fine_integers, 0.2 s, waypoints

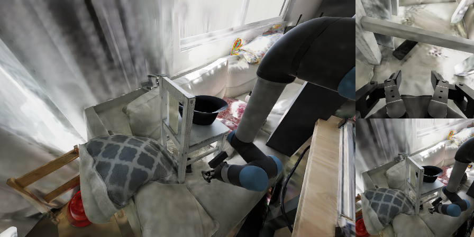R 249 504 153, 61 -11 -78, -18 -98 0, 51. Camera 123 820 822, 52 -51 -68, -74 -67 -6
24909,50414,15305,28993,-2676,10120,5082

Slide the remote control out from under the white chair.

27139,51892,11028,28161,-2682,11792,5093
